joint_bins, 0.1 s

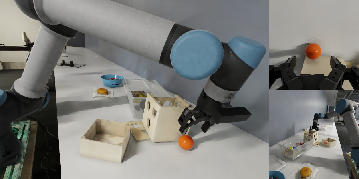R joints -225 -58 72 -92 -74 53, 605 -324 93, 5 34 -94, -98 17 1, 76. Camera 208 -633 367, 45 84 -31, 89 -44 8

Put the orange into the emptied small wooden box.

128 128 129 127 128 128 228
